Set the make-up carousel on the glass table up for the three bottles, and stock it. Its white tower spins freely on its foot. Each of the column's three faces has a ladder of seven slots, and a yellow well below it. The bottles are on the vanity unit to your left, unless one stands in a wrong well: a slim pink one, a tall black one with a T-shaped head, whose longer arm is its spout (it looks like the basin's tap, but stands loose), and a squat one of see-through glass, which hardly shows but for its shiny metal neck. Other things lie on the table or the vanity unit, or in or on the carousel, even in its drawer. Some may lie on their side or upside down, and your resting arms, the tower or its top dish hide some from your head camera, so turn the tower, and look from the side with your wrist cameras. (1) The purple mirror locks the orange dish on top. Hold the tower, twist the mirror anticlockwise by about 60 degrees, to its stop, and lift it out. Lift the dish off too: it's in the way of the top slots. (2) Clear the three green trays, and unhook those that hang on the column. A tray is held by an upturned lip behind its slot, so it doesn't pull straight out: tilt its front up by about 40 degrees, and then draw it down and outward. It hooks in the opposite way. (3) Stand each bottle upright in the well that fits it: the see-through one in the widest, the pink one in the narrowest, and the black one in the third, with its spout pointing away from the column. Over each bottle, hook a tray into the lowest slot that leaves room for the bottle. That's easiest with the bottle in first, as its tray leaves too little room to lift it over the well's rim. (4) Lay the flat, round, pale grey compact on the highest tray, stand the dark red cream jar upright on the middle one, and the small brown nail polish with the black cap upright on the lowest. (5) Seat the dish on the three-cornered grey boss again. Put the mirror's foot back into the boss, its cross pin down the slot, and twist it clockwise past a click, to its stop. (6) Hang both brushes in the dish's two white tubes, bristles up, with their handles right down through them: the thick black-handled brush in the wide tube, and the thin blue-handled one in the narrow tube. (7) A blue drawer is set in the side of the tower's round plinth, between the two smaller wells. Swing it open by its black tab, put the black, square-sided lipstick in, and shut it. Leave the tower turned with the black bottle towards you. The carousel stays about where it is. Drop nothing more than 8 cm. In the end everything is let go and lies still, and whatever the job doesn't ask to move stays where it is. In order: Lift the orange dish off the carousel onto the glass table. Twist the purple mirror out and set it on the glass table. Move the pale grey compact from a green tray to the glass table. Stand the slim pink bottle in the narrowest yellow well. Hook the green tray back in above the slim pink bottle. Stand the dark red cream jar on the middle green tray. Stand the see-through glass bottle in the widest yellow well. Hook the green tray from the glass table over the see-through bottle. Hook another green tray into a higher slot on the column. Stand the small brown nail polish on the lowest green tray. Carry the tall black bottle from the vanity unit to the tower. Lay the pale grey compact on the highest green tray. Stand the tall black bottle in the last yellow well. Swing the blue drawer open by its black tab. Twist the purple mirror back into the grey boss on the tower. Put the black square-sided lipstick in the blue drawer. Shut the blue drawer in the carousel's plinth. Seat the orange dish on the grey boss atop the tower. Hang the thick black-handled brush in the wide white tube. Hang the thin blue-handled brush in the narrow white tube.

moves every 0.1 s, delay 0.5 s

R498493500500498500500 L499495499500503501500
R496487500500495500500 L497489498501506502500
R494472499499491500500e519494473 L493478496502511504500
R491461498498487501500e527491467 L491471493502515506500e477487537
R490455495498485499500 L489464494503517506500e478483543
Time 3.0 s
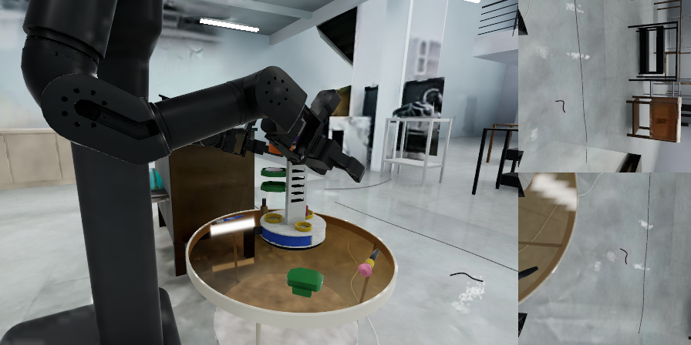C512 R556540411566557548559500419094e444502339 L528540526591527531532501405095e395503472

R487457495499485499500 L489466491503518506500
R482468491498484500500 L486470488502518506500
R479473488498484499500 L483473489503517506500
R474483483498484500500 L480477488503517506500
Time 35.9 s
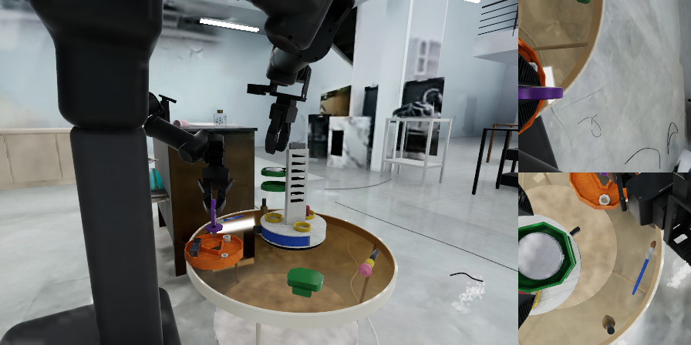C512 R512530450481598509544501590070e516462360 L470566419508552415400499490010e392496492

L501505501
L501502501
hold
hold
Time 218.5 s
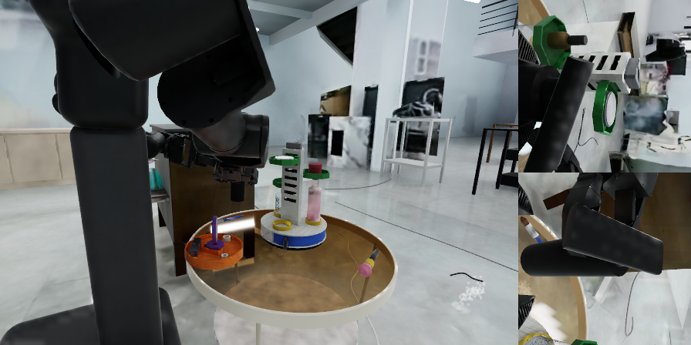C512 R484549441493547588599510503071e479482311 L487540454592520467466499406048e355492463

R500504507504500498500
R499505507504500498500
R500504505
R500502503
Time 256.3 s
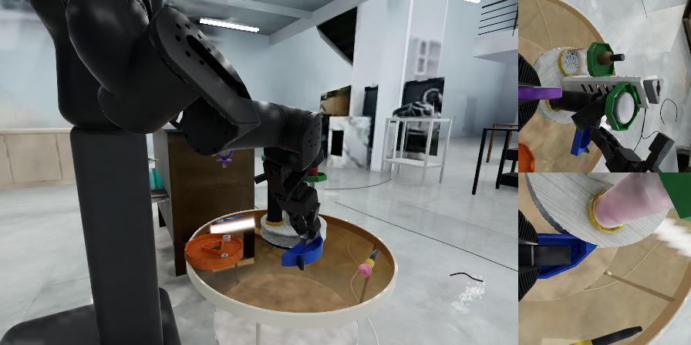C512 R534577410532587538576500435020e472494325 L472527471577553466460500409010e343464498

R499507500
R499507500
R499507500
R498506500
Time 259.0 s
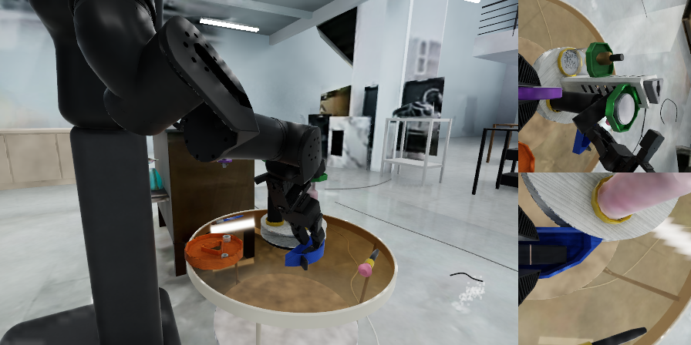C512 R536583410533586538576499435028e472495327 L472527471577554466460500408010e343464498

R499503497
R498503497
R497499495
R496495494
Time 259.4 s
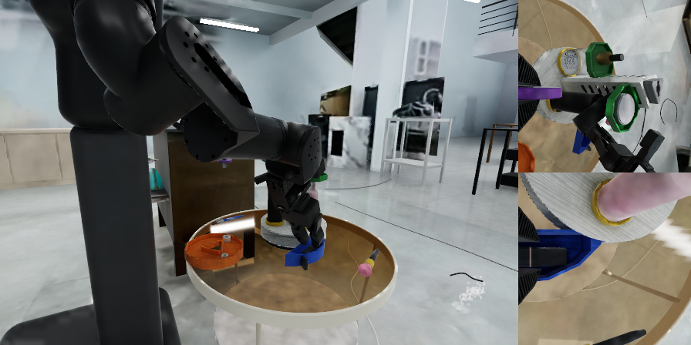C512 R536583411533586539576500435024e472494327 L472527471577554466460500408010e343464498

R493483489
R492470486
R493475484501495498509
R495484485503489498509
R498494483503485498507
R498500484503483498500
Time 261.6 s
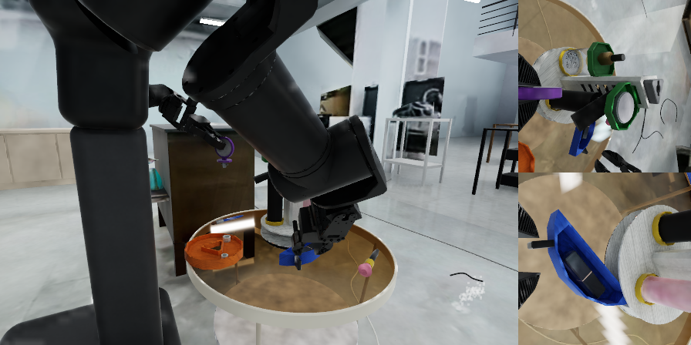C512 R529577388493576565600501510032e482475306 L472527471577554466460500408010e343464498

R502501499
hold
hold
hold
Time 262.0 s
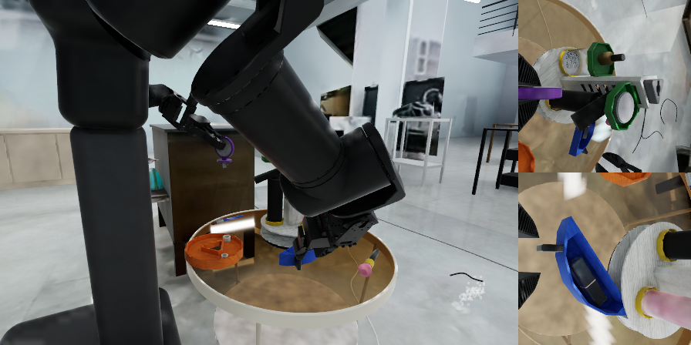C512 R529577386486574565598500521032e483476308 L472527471577554466460500408010e343464498

hold
hold
hold
hold
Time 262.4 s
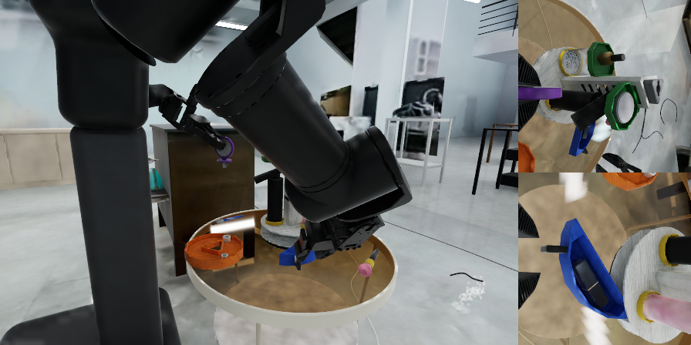C512 R529578385485574565597500523032e484477309 L472527471577554466460500408010e343464498

hold
R499502503
R497504505500502500500
R493510510500503500500
R489513511500503500500
R489511510
R494509507
R497509506
R499509505
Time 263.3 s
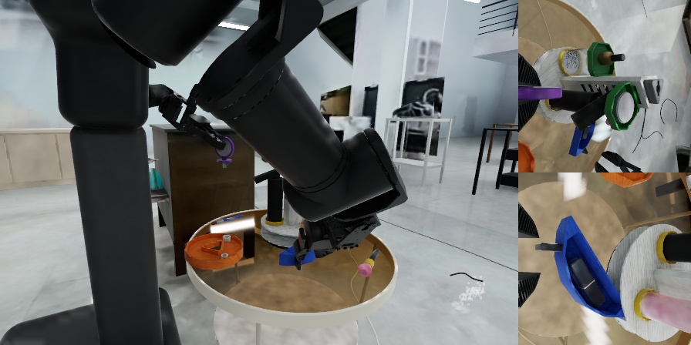C512 R529578387486574566598500521032e484477309 L472527471577554466460500408010e343464498

R499507504
R500506504
R500504502
R500504502
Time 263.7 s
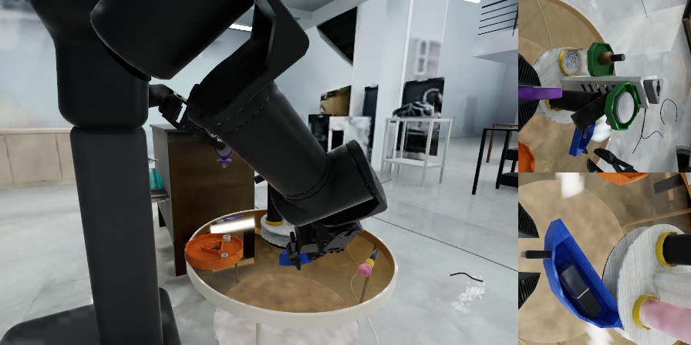C512 R526582391487574566598500519032e482480312 L472527471577554466460500408010e343464498

R499505503
R499505502
R500503500500501500468
R501501499500501500468
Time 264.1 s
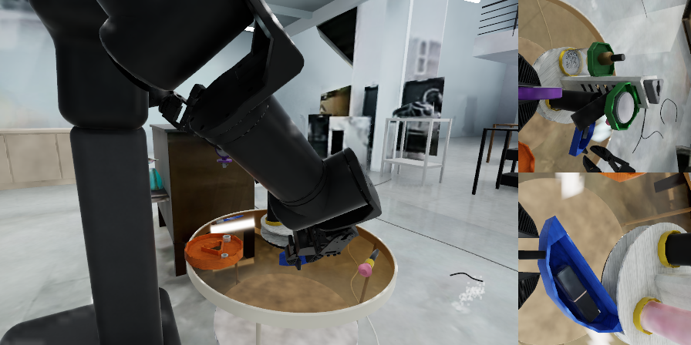C512 R525585393487574566598500519032e482483314 L472527471577554466460500408010e343464498

R500501499500500500477
R499501499500500500492
R500501499500500500492
R500501499500500500492
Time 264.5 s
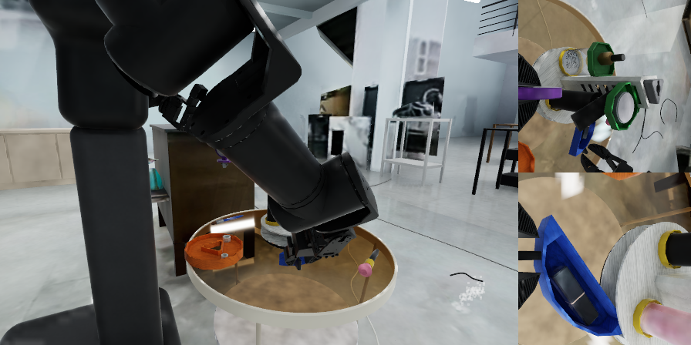C512 R525586395487574566598500519032e482484316 L472527471577554466460500408010e343464498

hold
hold
hold
hold
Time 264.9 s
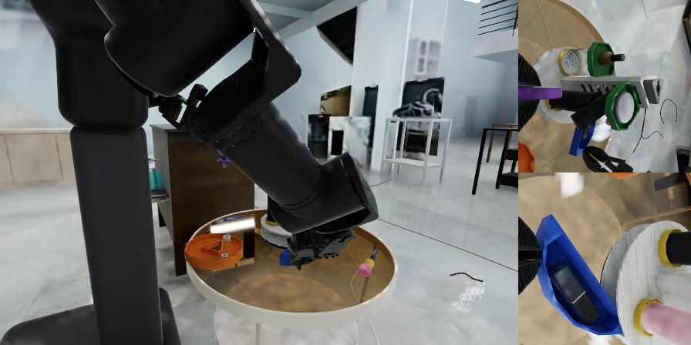C512 R525586395488574566598500518009e482484316 L472527471577554466460500408010e343464498

R498501500500502500492
R496500501500503500492
R492501503499507500492
R488501505499510500492
R483500509500513500492
R480500510500515501492
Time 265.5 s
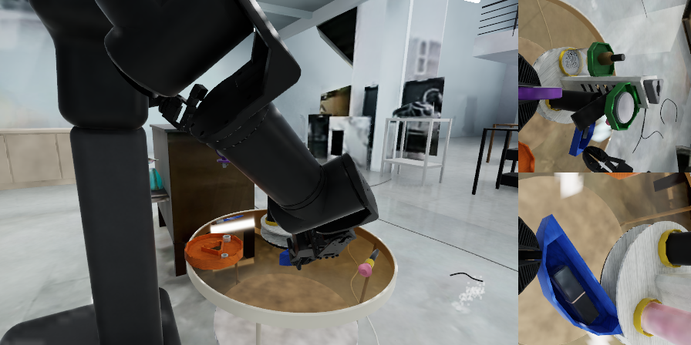C512 R525586395488574567598500518009e482484315 L472527471577554466460500408010e343464498

R479501513500517501492
R479501515500518501492
R481501518500518501492
R482501518499518501492
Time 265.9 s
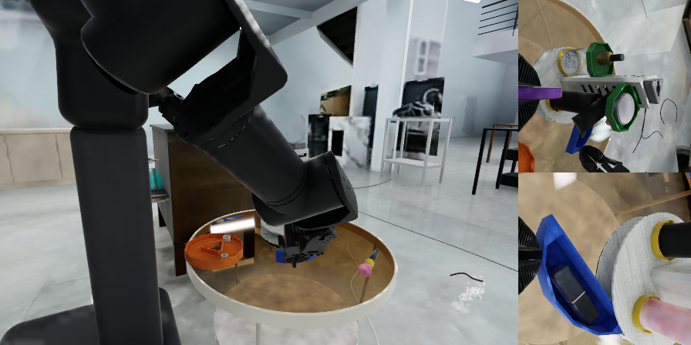C512 R522586398496574568600499506009e478484313 L472527471577554466460500408010e343464498

R483501520499518501492
R484500520500518500492
R486501521500518500492
R487501523500518501492
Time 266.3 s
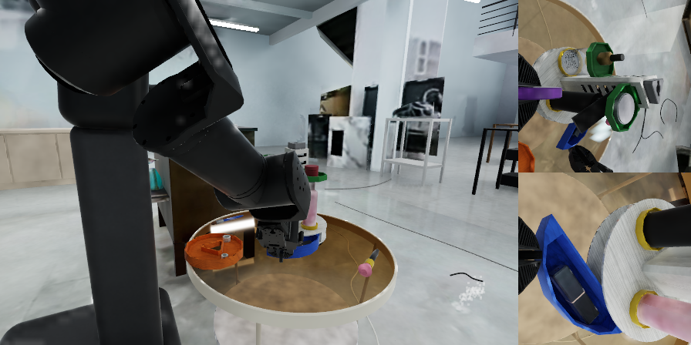C512 R515586404513573567598500481009e469485310 L472527471577554466460500408010e343464498

R490501524500518501492
R491501523500517501492e469516530
R494501514500510501492e478510520
R496501512501509501492
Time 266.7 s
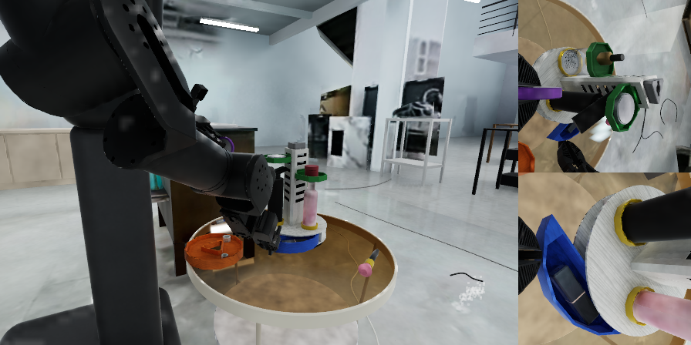C512 R509586413530573561590499456009e459491314 L472527471577554466460500408010e343464498

R497501513500510501492
R496501513500510501492
R497501509500506500492
R498501507500505500492
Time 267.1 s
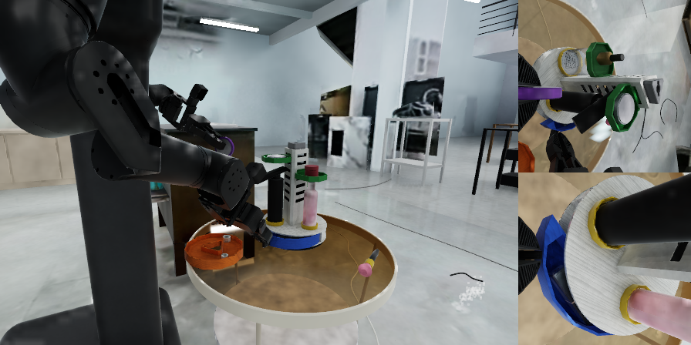C512 R506586421543574552578499437009e449497323 L472527471577554466460500408010e343464498

R498501507500505500492e503502506
R498501507500505500492e506502506
R499501507500504500492
R499501504
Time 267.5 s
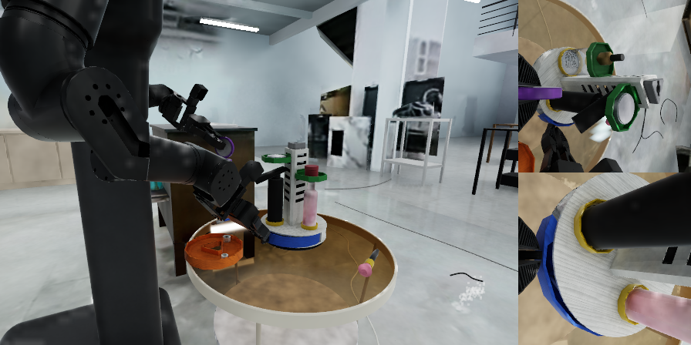C512 R505586427550574546568500426009e443500331 L472527471577554466460500408010e343464498

R499501504500502501492
R499501505500502500492
R499501503e507501501
R498501501e508500498
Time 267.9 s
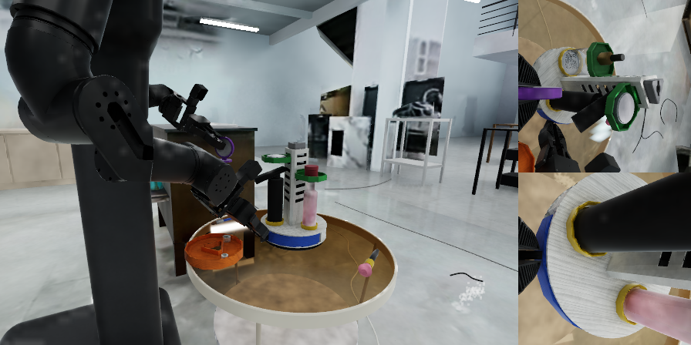C512 R505586429553574542562500421009e443501335 L472527471577554466460500408010e343464498

hold
hold
hold
hold
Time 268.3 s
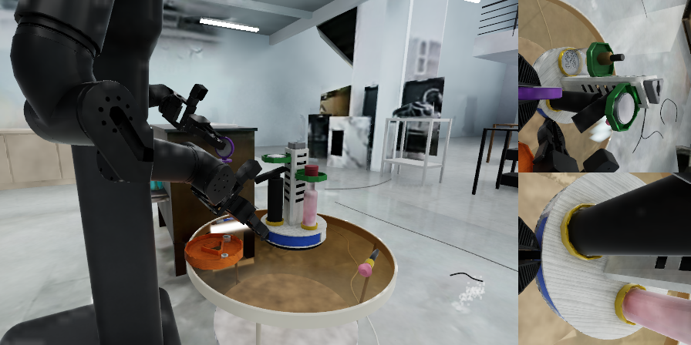C512 R505586431555573540559500419009e442502337 L472527471577554466460500408010e343464498

hold
hold
R499501501500500501523
R499501501500500501523
R499501500500500500520
R500500499500500500508
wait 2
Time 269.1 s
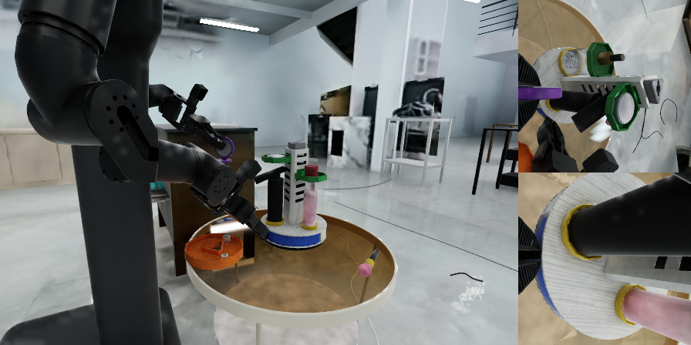C512 R505586431555574540559500419010e444502337 L472527471577554466460500408010e343464498

hold
hold
R497497498
R495494496
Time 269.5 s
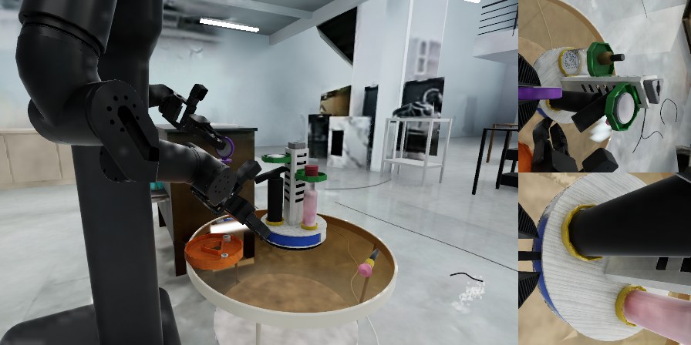C512 R505586431555574540559500419031e444502337 L472527471577554466460500408010e343464498

R487485489500498500500
R481477484e497490470
R479484479499491501491e507487463
R480494479498483501491
R484500475497481501493
R485500479498483501500
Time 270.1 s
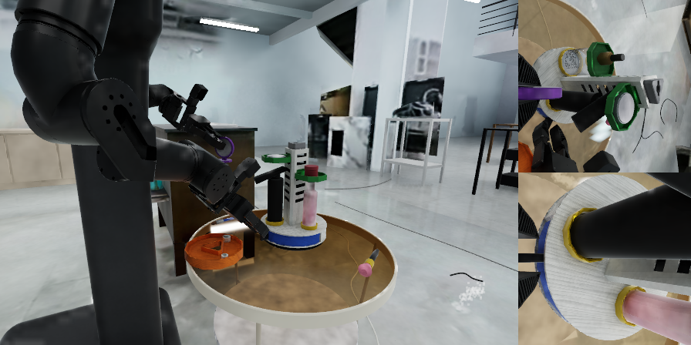C512 R503584430554574540559501419031e444501334 L472527471577554466460500408010e343464498

R490500485498488501500
R491500488498490501500
R492499490499491501500
R494500489499492500500
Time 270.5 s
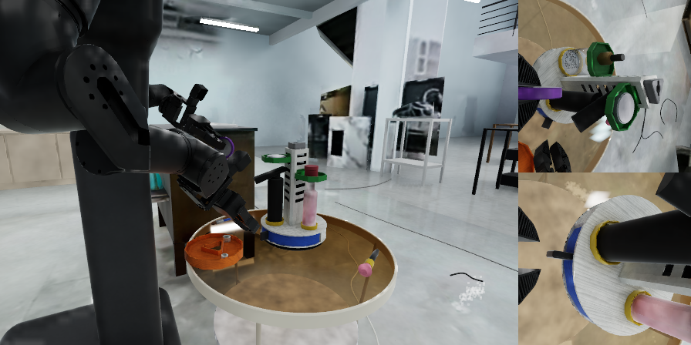C512 R495579422546575547571500430024e447496321 L472527471577554466460500408010e343464498

R495500492499493500500
R496499493500494500500
R498499496500496500500
R498500495499496500500
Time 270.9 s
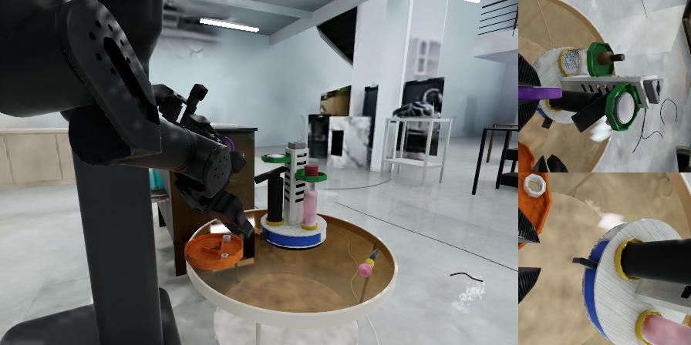C512 R491579416536577552582500443023e453491312 L472527471577554466460500408010e343464498

R496500495499495500500
R497500493499495500500
R498499496500497500500
hold
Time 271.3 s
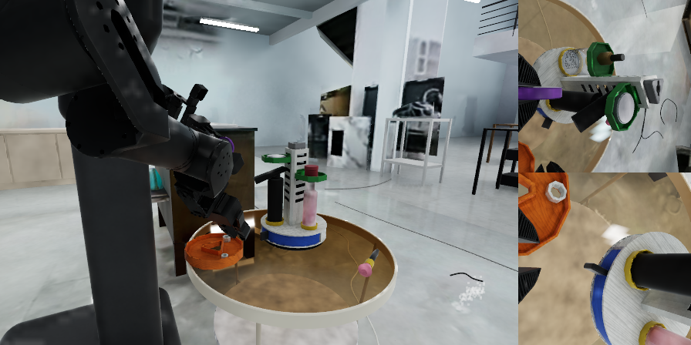C512 R489579413531578555587500451023e456488308 L472527471577554466460500408010e343464498

hold
hold
hold
R500504501
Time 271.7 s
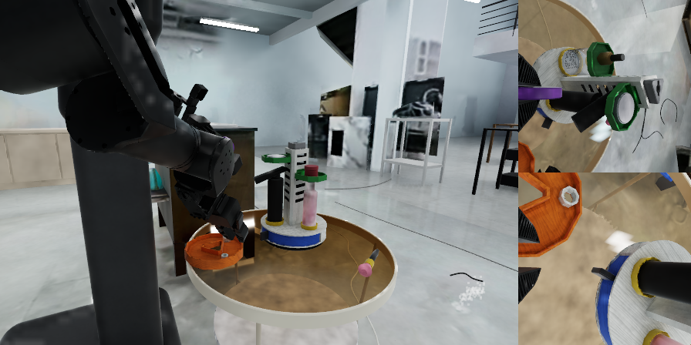C512 R487580410527579556590500456023e458486307 L472527471577554466460500408010e343464498

R500508501
R501514501
R501516502
R501515502
R501511502
R501509502
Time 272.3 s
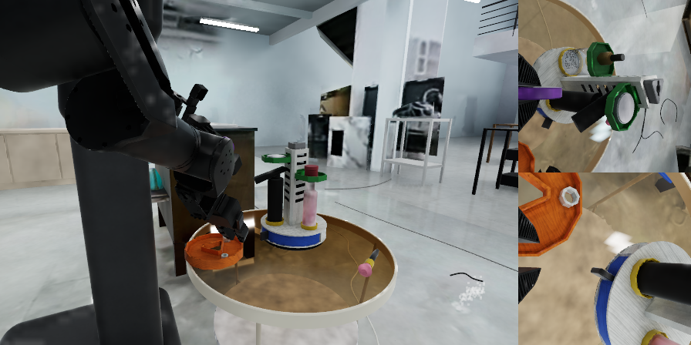C512 R487580411527578556590500457023e458486307 L472527471577554466460500408010e343464498

R501508501
R501508501
R501508501
R501506502
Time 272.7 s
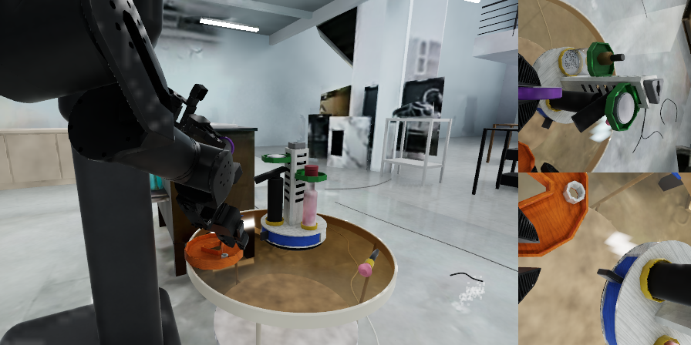C512 R488585411527578556590500457023e457488309 L472527471577554466460500408010e343464498

R500505501
R501504502
R500503501500499500477
R501501501500499500477
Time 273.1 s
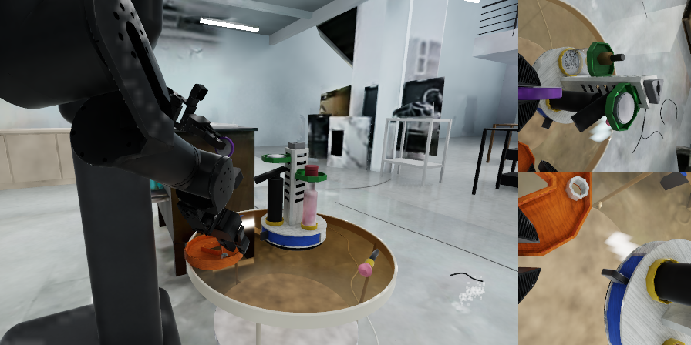C512 R488588411527578556590500457023e457489311 L472527471577554466460500408010e343464498

R501500500500500500485
hold
hold
hold
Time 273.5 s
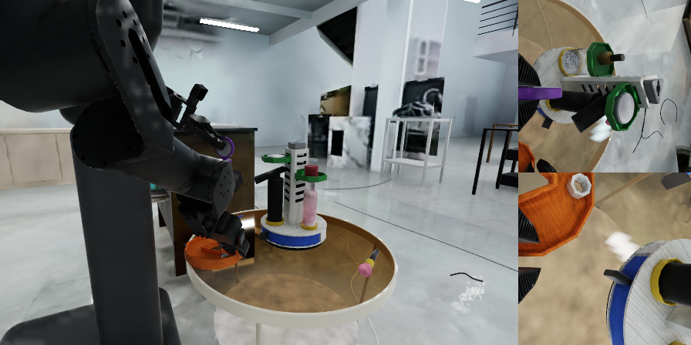C512 R488590412527578556590500457019e457490312 L472527471577554466460500408010e343464498

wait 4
R500496500
R500491500
R501479500501498500498
R503470501501496501498
R509459500503489502498
R513451501505483502498
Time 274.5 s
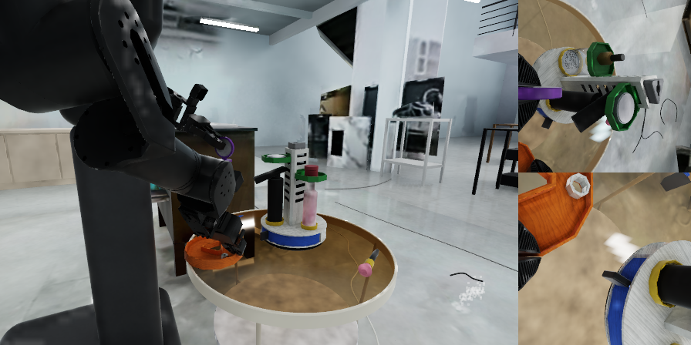C512 R488590412526578556590500457003e457490311 L472527471577554466460500408010e343464498

R519449499505482501498
R517449500505482502498
R517449500505482502498
R518449501505482501498
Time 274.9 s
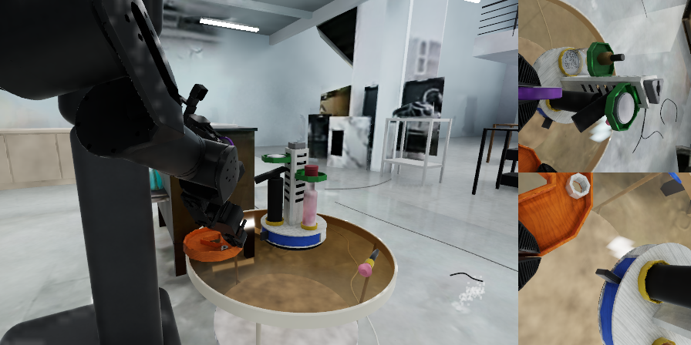C512 R488582411522579558592503462003e461485307 L472527471577554466460500408010e343464498

R518450506504483500498
R518452508503483500498
R519452512503484499498
R521453514503486498498
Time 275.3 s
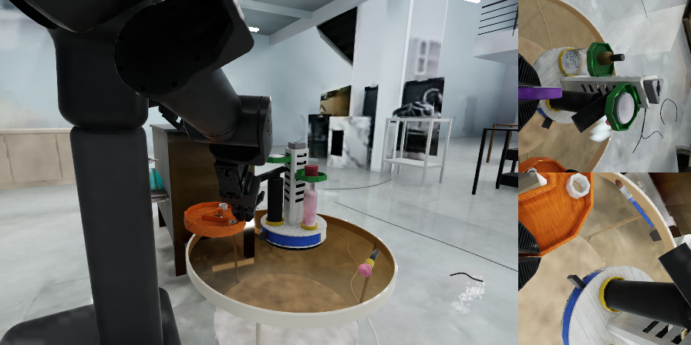C512 R493563410502575566599509487003e474473300 L472527471577554466460500408010e343464498

R520453519503487496498e515501511
R521454522502487495498e516506516
R519453528502488495498
R521454529502489495498
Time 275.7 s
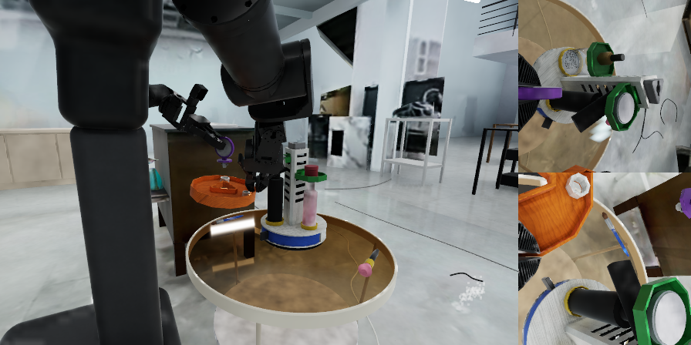C512 R498546411485572567599512510003e484463298 L472527471577554466460500408010e343464498

R520459531502488495498
R522464532501489495498
R522472531500491496498
R522479530500492496498
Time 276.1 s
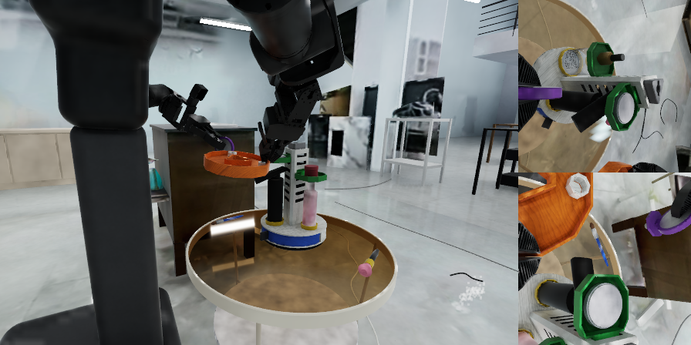C512 R506526418473572564595508532003e491463303 L472527471577554466460500408010e343464498

R517487523500494497498
R517491524500494498498
R521494526499493499498
R520495525499494499498
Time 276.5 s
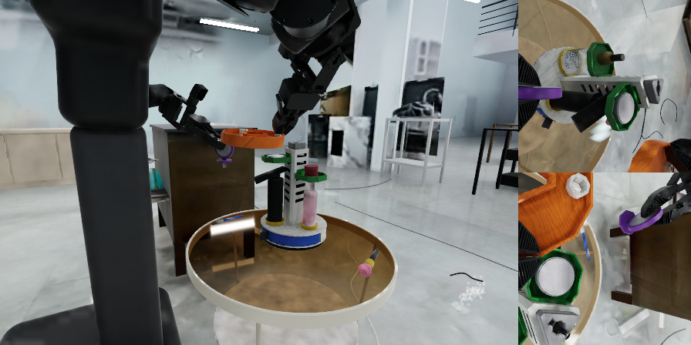C512 R514511429467573560589502546003e501465315 L472527471577554466460500408010e343464498

R521499525498495499498
R521503527498495499498
R522504527499495499498
R521504525498495499498
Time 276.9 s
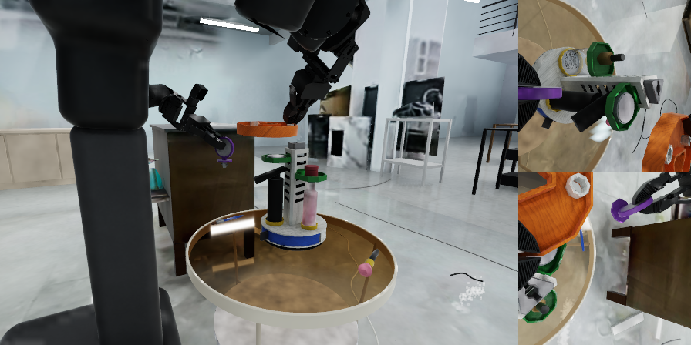C512 R522506439464575556584499555003e508465328 L472527471577554466460500408010e343464498

R520504523498496499498
R516502520499496499498
R513503515499497500498
R510502512
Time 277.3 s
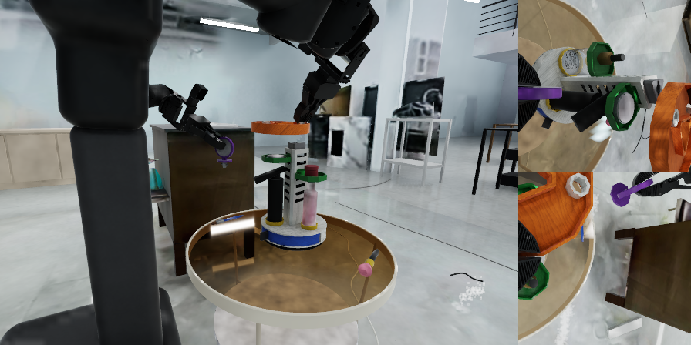C512 R530506450461576552579499561003e514464342 L472527471577554466460500408010e343464498

R507504509499499500498
R505506506
R502507505499498499498
R502506505
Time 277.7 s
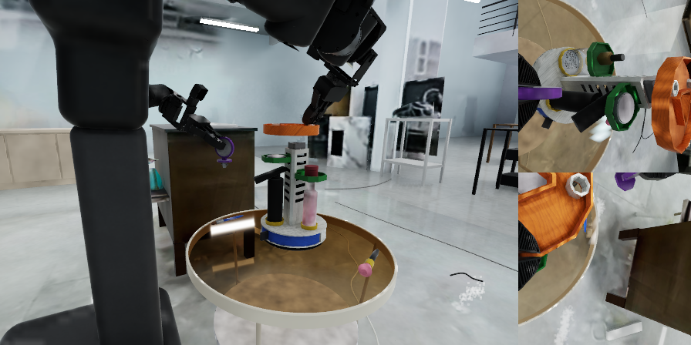C512 R538508458459577548575499566003e516462355 L472527471577554466460500408010e343464498

R502504505
R501505503
R500507501
R498505501
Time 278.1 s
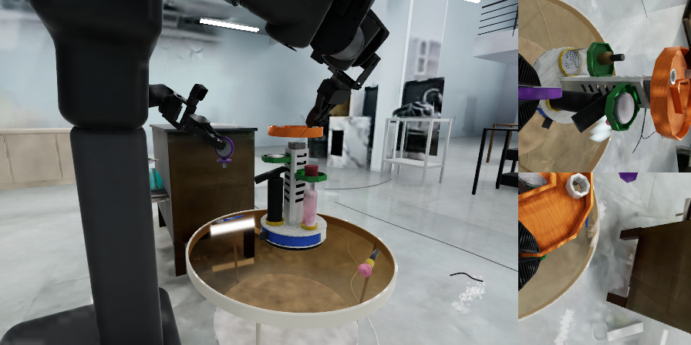C512 R540510461458578546574500567003e516461361 L472527471577554466460500408010e343464498

R498503501
R498501502
R498500502
R498500501
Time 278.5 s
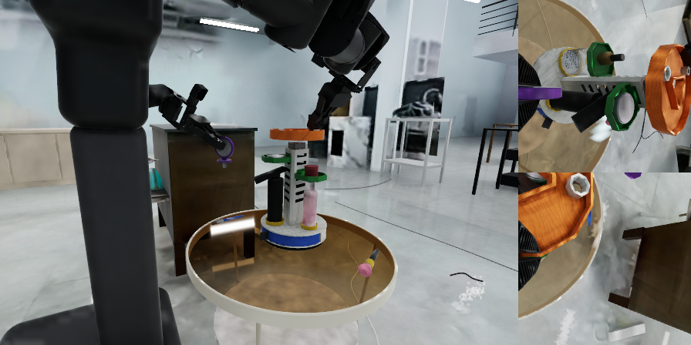C512 R542512462458578546574500568003e516461363 L472527471577554466460500408010e343464498

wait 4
R499502501
R499503500
R499504500
R499505500
R500505500
R499504501
R499504501
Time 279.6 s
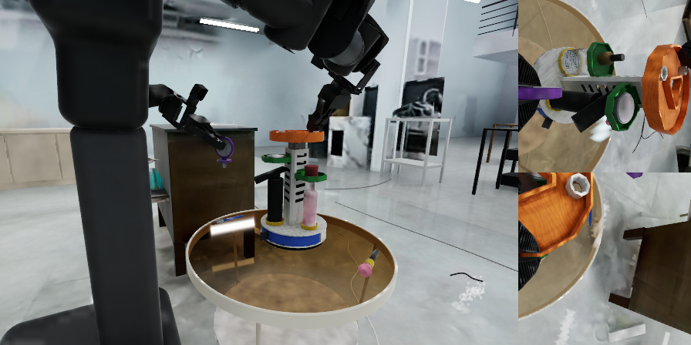C512 R541513462458579546574500568003e516461364 L472527471577554466460500408010e343464498

R499505501
R500507500
R500508500
R500507500
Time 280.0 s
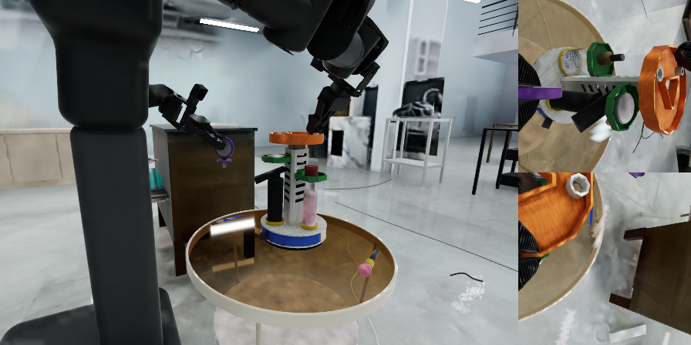C512 R541514462458579546574500568003e516462364 L472527471577554466460500408010e343464498

R499507501
R499507501
R499507500
R500507500
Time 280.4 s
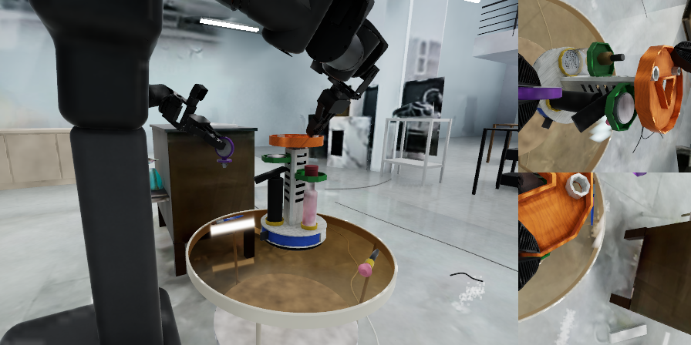C512 R541516462458579546574500568003e515462364 L472527471577554466460500408010e343464498

R500507501
R499506500
R499505500
R499504500
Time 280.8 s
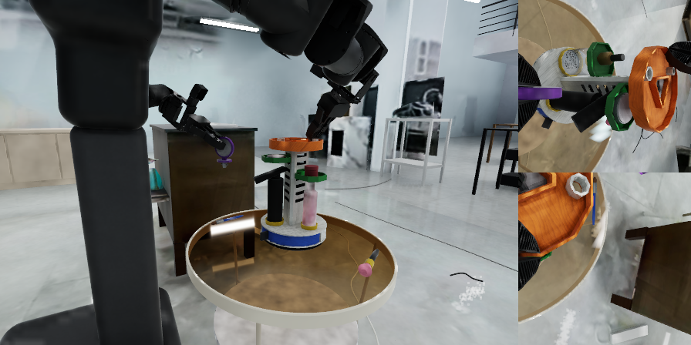C512 R541519462458579546574500568003e515463365 L472527471577554466460500408010e343464498

R500503500
R500503500
R500500500
hold
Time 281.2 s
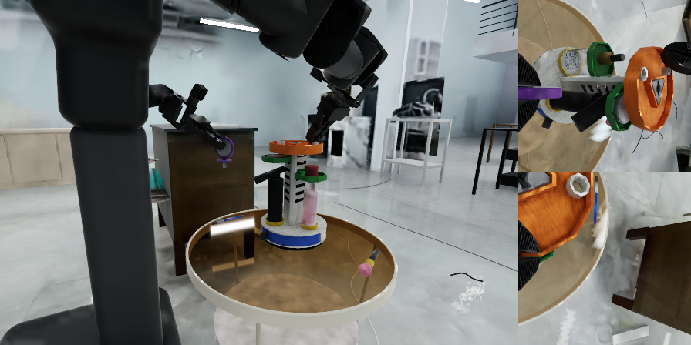C512 R541521462458578546574500568003e514464365 L472527471577554466460500408010e343464498

hold
hold
hold
R501500499500502500498
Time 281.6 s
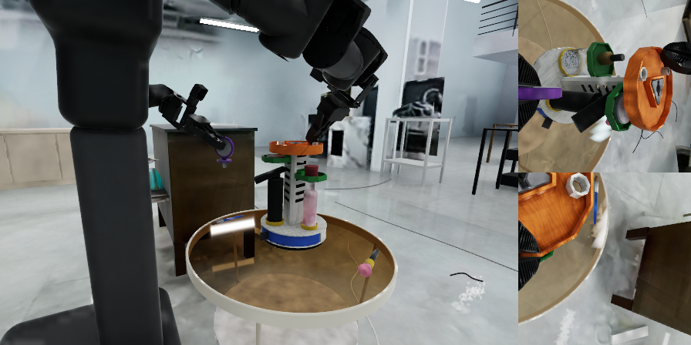C512 R541521462458578546573500568003e514464365 L472527471577554466460500408010e343464498

R503500498500505500498
R503500496500507500498
R504500495501510500498
R505500493501512500498
R506500491500515500498
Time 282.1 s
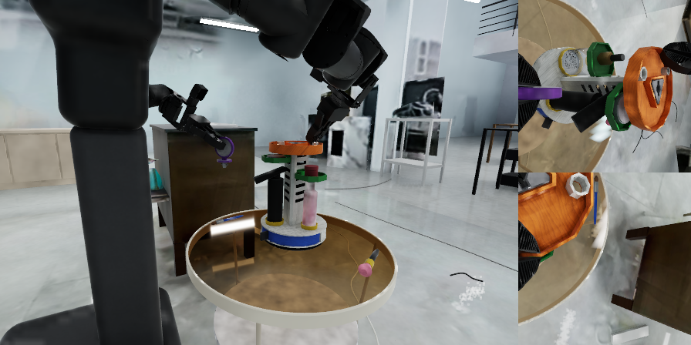C512 R541521462458578546573500568003e514464365 L472527471577554466460500408010e343464498

R506500490500517500498
R505500489500518500498
R504500488501519500498
R504500488501519500498
